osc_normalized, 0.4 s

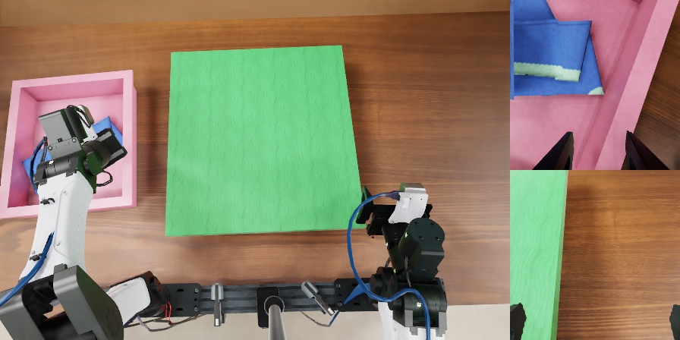R 206 -259 120, 89 -3 -45, -6 -100 -4, 92. L 331 344 124, 54 8 -84, 44 -88 19, 32. Camera 18 18 885, 31 0 -95, -3 -100 -1

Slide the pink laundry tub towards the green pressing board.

[0.000, 0.000, 0.000, 0.000, 0.000, 0.000, -1.00, 0.266, 0.153, -0.098, -0.088, 0.406, -0.035, 0.31]
